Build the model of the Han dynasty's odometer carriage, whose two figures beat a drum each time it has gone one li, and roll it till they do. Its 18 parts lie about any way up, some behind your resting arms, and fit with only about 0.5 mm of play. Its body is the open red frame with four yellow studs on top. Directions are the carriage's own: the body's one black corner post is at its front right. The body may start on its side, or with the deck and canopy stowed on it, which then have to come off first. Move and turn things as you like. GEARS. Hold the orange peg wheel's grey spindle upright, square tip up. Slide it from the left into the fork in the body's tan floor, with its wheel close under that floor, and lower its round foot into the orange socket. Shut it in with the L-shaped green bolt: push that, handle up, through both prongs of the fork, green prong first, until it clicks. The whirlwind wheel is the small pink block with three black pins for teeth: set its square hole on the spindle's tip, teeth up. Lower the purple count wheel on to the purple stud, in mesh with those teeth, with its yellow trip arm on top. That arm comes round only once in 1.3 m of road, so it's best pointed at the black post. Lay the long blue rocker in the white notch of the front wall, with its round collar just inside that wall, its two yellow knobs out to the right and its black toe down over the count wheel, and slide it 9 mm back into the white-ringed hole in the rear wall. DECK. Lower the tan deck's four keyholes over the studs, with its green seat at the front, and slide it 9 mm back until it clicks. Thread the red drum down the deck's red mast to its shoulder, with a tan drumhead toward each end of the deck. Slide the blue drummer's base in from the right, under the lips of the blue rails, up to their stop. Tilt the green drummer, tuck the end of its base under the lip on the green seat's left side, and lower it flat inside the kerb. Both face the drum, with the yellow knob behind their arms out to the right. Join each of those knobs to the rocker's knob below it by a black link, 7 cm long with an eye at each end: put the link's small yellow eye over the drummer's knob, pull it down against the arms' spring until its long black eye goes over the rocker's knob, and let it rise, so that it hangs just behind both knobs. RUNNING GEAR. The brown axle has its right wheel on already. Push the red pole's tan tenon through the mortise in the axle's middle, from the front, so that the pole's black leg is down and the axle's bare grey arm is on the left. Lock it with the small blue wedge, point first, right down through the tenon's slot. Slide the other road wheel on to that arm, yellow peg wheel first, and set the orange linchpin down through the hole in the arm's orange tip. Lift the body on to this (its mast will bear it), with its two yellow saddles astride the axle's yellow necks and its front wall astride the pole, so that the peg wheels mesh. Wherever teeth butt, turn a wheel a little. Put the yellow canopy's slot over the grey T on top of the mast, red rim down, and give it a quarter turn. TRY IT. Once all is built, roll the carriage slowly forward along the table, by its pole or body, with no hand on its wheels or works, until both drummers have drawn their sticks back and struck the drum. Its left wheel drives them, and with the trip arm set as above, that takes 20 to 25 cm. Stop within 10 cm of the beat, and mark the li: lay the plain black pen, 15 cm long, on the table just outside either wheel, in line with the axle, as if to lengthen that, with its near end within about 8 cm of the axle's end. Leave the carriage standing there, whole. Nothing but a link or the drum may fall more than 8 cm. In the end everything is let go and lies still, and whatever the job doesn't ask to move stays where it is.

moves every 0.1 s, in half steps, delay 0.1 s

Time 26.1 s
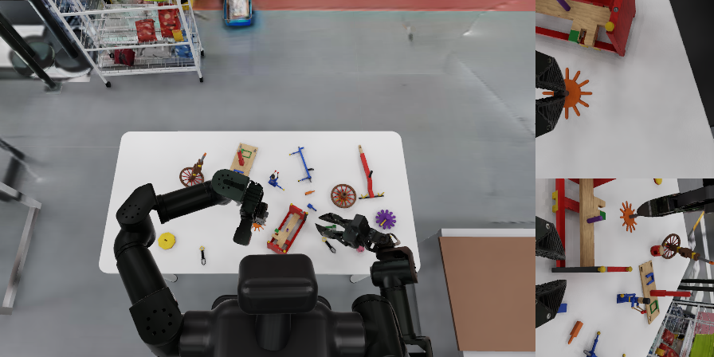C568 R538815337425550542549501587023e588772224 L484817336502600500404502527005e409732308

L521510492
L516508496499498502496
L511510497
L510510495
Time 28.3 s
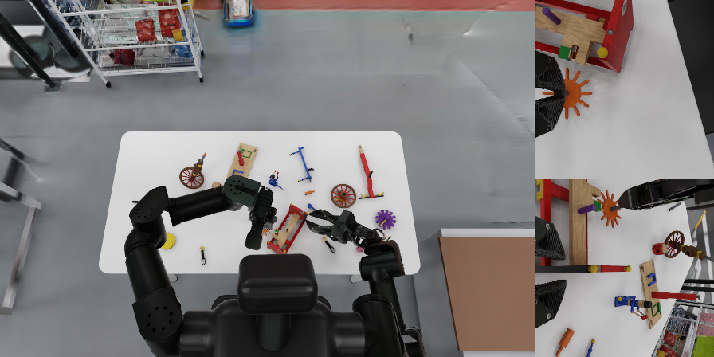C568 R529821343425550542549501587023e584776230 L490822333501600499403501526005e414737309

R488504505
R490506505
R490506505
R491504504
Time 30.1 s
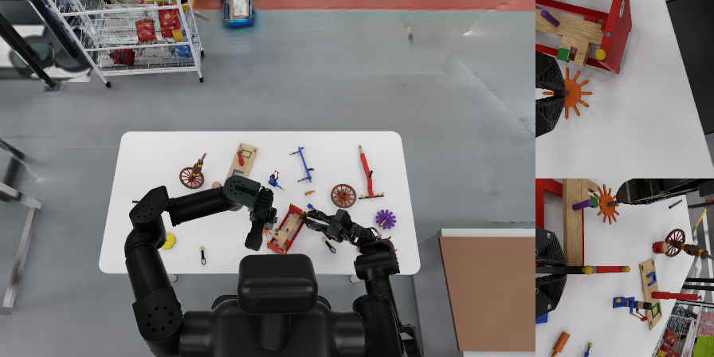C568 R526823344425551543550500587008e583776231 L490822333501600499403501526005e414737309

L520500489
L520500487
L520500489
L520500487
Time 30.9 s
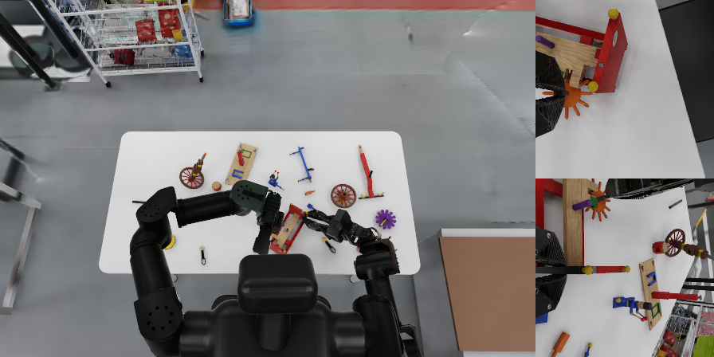C568 R526823344425551543550500587008e583776231 L496821329501600499403501526005e418739310

L510496493
L510496493
L512496493
L515496492
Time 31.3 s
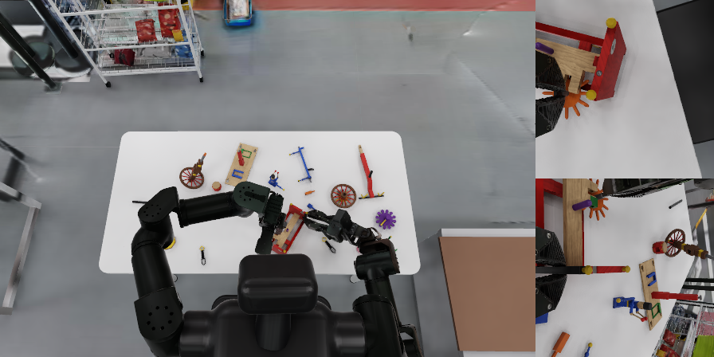C568 R526823344425551543550500587008e583776231 L498821329500600499403500526005e419739310

L517496490
L517496490
L517496490
L519496491
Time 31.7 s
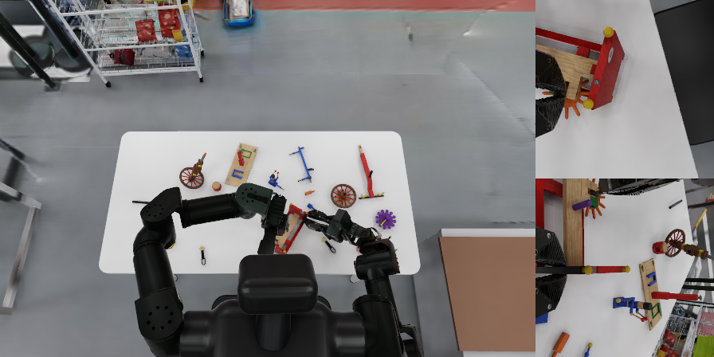C568 R526823344425551543550500587008e583776231 L500821327500600499403500525005e420740310

L517496492
L514496494
L509500496502502501496
L507502498503502503496
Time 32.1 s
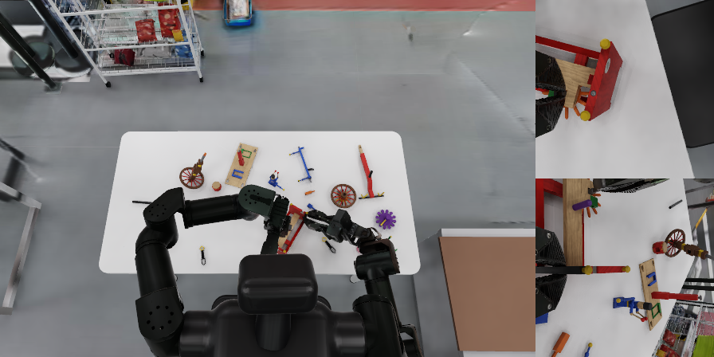C568 R526823344425551543550500587008e583776231 L502821326500600499403500526005e422740310

L505504497
L504504499501500502496
L504504499501500502496
L504504499503500503496
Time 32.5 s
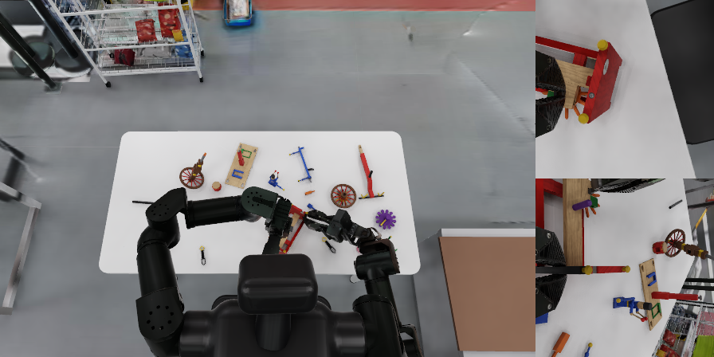C568 R526823344425551543550500587008e583776231 L502822326498600501404497526005e423740311

L504504499e507490506
L504500499e503490505
L504500499
L504500499
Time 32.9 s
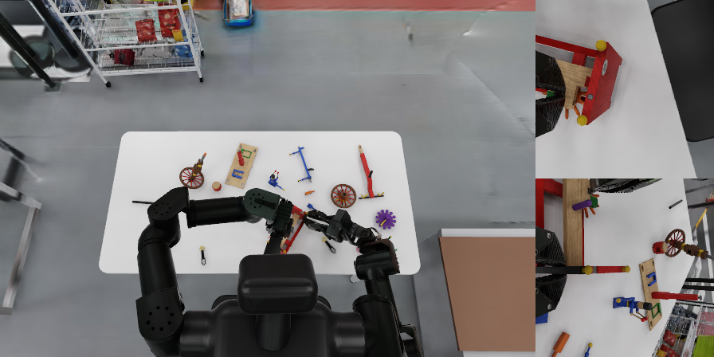C568 R526823344425551543550500587008e583776231 L502822326496600502404496526005e424739311

L504500499
L504500499
L504500499
L504500499
L504500499
L504500499
L504500499
L504500499
L504500499
L504500499500498500514
L504500499500498500511
L504500499499500498508
hold
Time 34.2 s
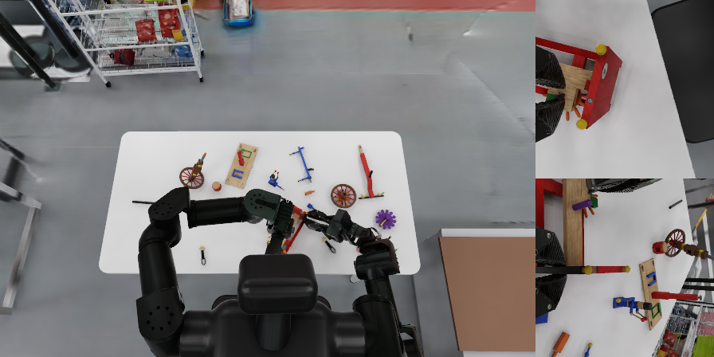C568 R526823344425551543550500587008e583776231 L503822326497600502404496526013e424740311

hold
hold
hold
R500500500500500500514 L498492499
R500500500500500500514 L500482500
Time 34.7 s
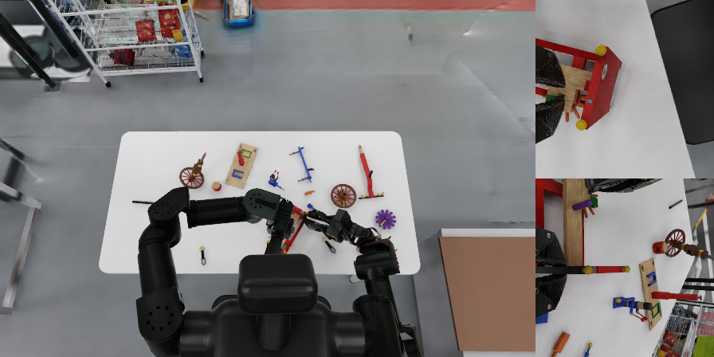C568 R526823344425551543550500587008e583776231 L503822326497600502404497526014e424739311

R507496498500500500512 L502470501
R512492493500500500506 L501464502
R520486489 L501460502
R522486488 L502462501
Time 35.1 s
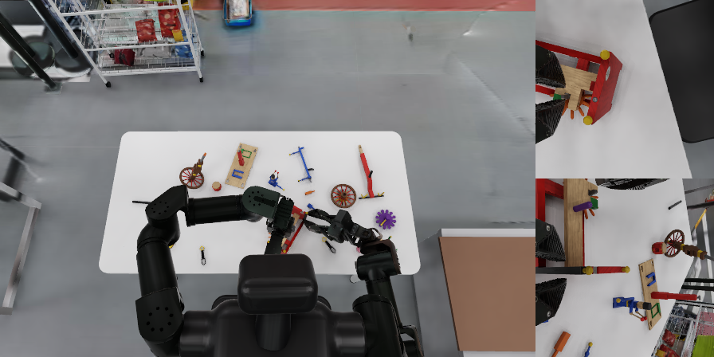C568 R528821343425550543550500587020e584776230 L503815325497600501404497526014e423737312

R522488490 L502466501e499468512
R514494494 L499480502e499468512
R512494493 L497492503
R513490491
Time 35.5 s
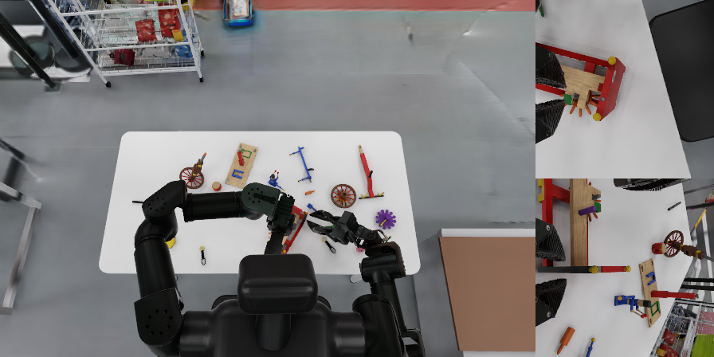C568 R530820342425550543550500587021e585775228 L503811326497600502403497526014e423733314

R515490492
R514492494
R514494494 Le502482507
R514492494 Le504480507
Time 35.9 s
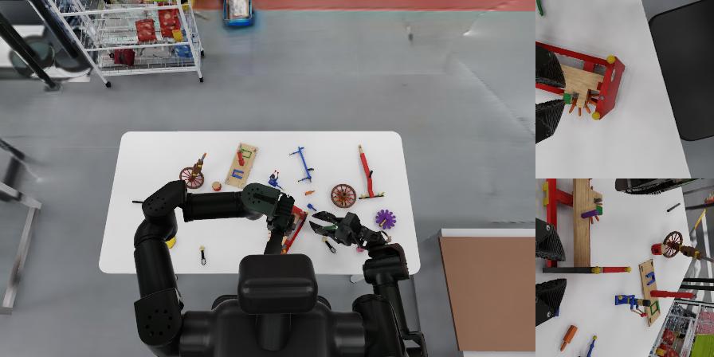C568 R533818340425550543550500587021e586774226 L503811325497600501403497526014e423732314

R512492493
R507494496
R504498499
hold
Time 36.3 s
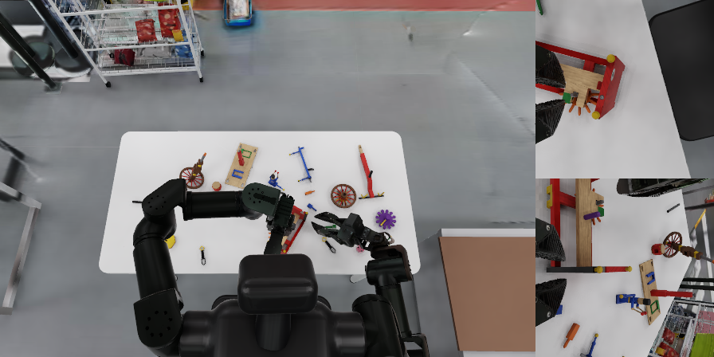C568 R534817339425550543550500587021e587773225 L503811326497600502403497526014e423730315

hold
hold
hold
hold
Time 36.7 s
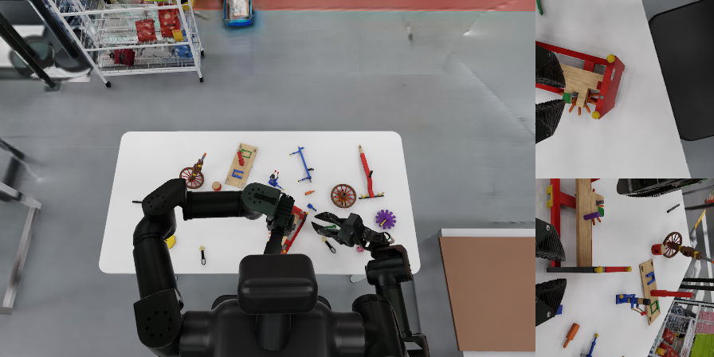C568 R535817339425551543550500587021e587773225 L503811326497600502403497526014e423730315

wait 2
R512492493499498496500 L497484503
R525484486498496491500 L492466506
R533482487497492482500 L472454519
R532486489495488476500 L452452528
R522488496495490480500 L459466526
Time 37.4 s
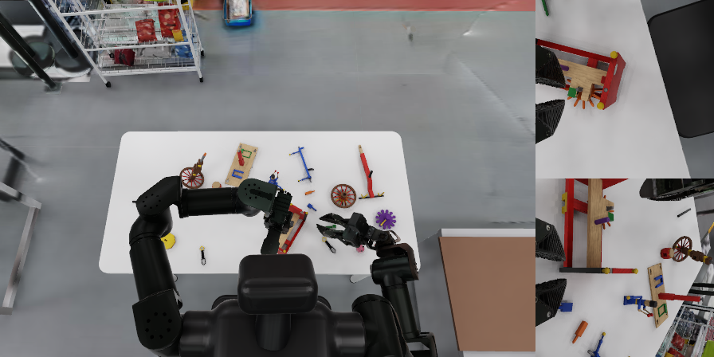C568 R541815336429560537545498589021e593770227 L498804328497600501404497526014e419726315

R515488500497490480506 L457476527e468466495
R514492496496488478506 L446478528e463466491
R515490498496488478500 L438478536
R515492500496488478500 L440484535
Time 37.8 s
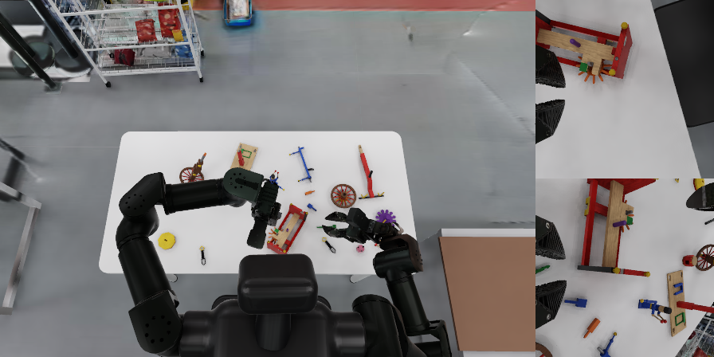C568 R545813336436571530538495592026e600766233 L488799333497600501404497527014e411720313

R512494501495488476500 L438486536
R512494501496488478500 L440488535
R510494501496488478500 L440492535
R512498501495488476500 L436496536
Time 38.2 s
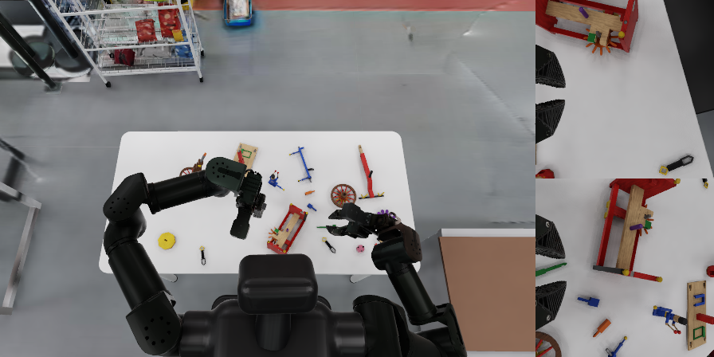C568 R548813335447582522530494595026e607762241 L477797339497600501404497527014e405718310

R510496503496488478500 L440498535
R512498503495486474500 L443504533
R513500504494486471500 L445510532
R507498504497488480500 L458508523
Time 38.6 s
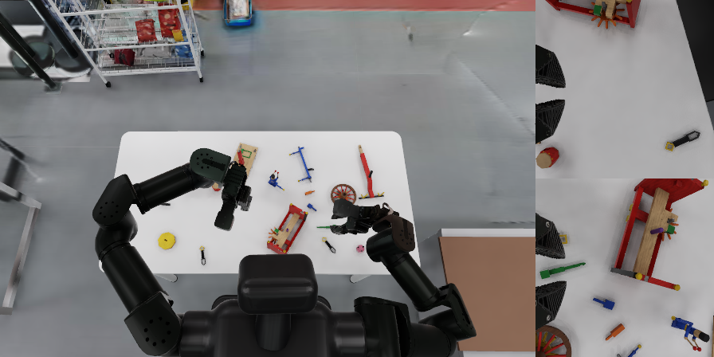C568 R551812336461591514520494598026e611757252 L465798345497600502404497527014e401717308

R507500504496488478500 L473516515
R514504502492486471500 L480526511
R507500506497490480500 L484522506
R509504505495488480500 L491510502
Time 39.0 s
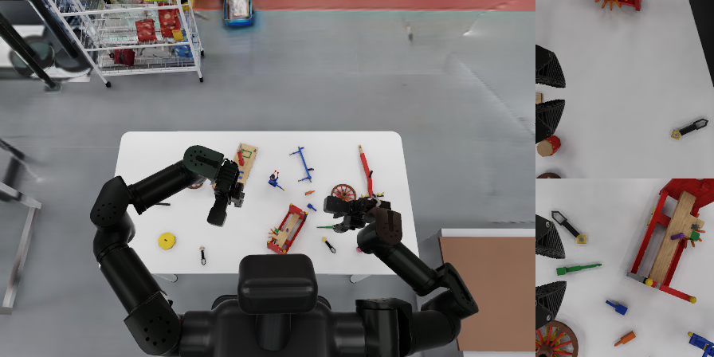C568 R553812336474596508512495599026e612753264 L462801348497600502404497526014e399717307

R515510504492486471500 L496502501
R512512508494484469500 L496502501
R507514506495486474500 L496502499
R503512503497492482500e494478542 L496502499
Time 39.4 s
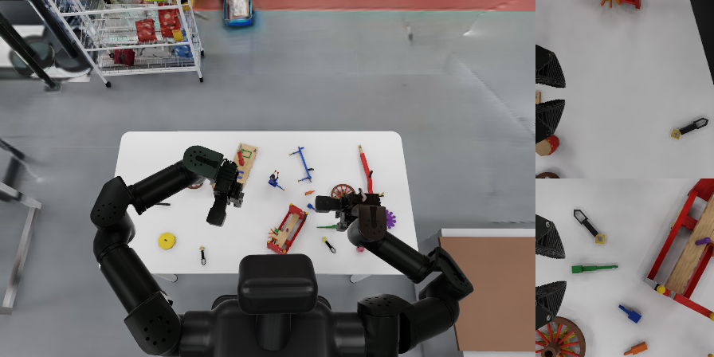C568 R556814337492600502503499600026e611750272 L462801348497600502404497526014e399718307

R499510504498496491500e502476530
R503510503500496494500
R502514501500496494500
R502516501500496494500
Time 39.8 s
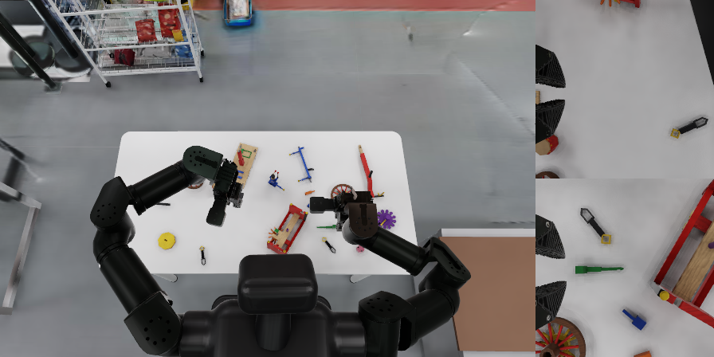C568 R557817337499600500499500600026e610747277 L461801348497600502403497526014e399718306

R498510501
R498504501e502486513
Re503484511
hold
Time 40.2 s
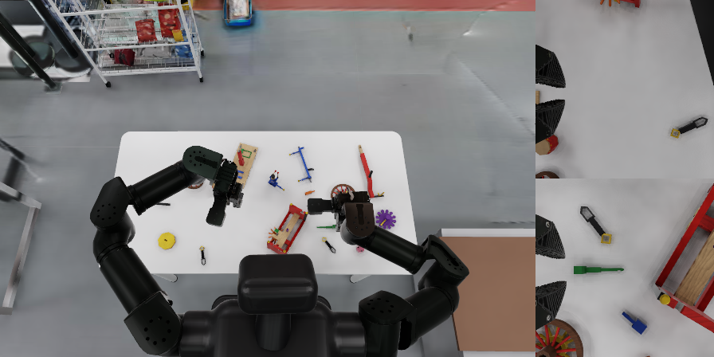C568 R557818337501600500498500600026e609747279 L461801348497600502403497526014e399718306

hold
hold
R500518500
R500534500
R499544496
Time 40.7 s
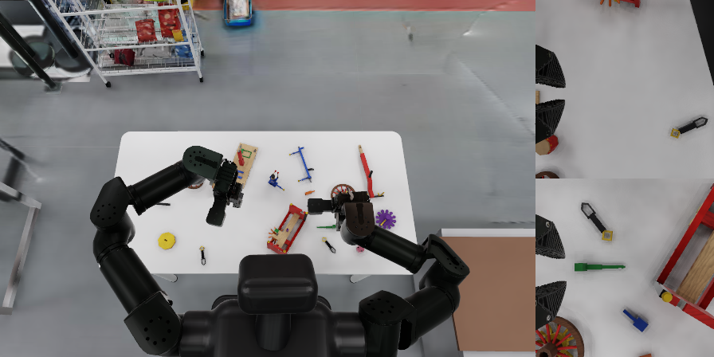C568 R557821337501600500498500600026e609747279 L461801348497600502403497526014e399718306

R497542495
R499536496
R499522496
R499516498
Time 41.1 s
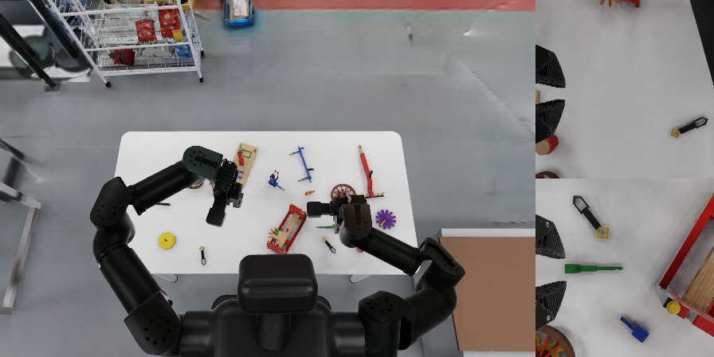C568 R557827337501600500498500600026e608749278 L461801348497600502403497526014e399718306

R498518499e496498507
R499518498e496498505
R502514501
R502512501
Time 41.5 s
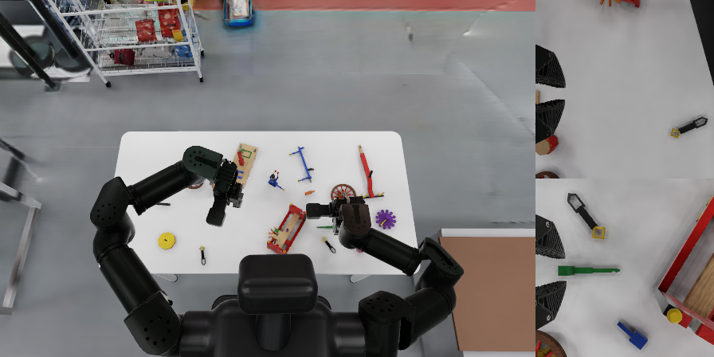C568 R557831337501600500498500600026e608750278 L461801348497600502403497526014e399718306

R499514498
R497516497
R499514498
R499508498498500499474
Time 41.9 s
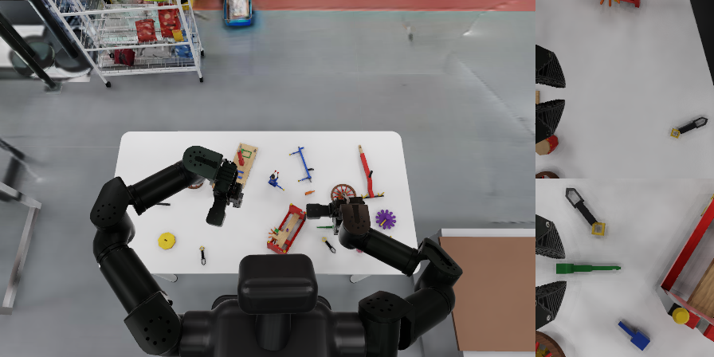C568 R557833337501600500498500600026e607750278 L461801348497600502403497526014e399718306

R499504498498500499474
R499502498498500499482
R500500500500500500490
R500500500500500500490
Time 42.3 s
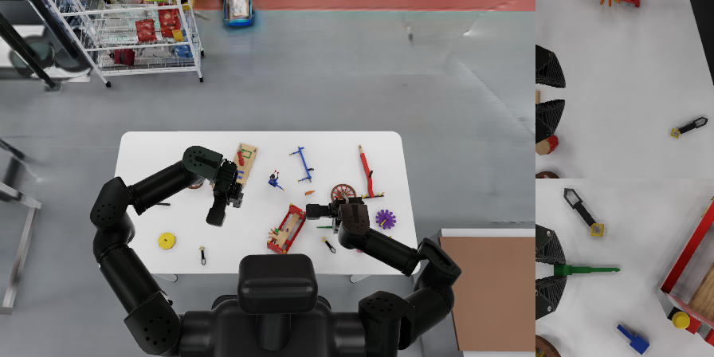C568 R557834337501600499498501600011e607751278 L461801348497600502403497526014e399718306

R500500500500500500490
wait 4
R500494500 L503482497502502501500
R500490500 L507464491504502499500
R500482500 L526460474512504495500
R500478500 L539470457517508492500
R501482502 L536482456512510493500
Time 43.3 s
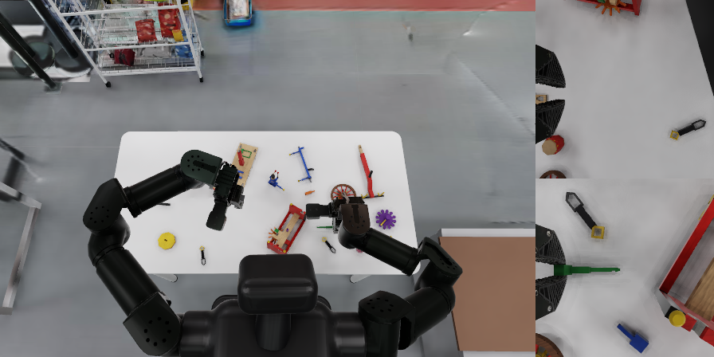C568 R556831336501600499498501600011e608750278 L465795343500600509404497529014e395716304

R496476499500498500490 L534496454510510493540
R493466494500494500490 L540506449513508491540
R491462495502494501490 L544512442513510491540
R482460484502488501490 L546516442512510493540
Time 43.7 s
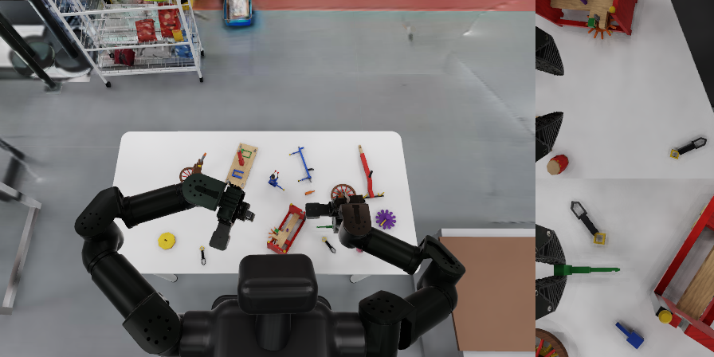C568 R555826336501600499496501600011e609748279 L471795335505598517406499533047e392719301

R468456474502480501490 L546520440512510493534e498544487
R465458471500478500490 L542522441512508493523e499546487
R462462474500476500490 L544524442511508491511
R459464476502474499490e499476525 L543528444510510493500
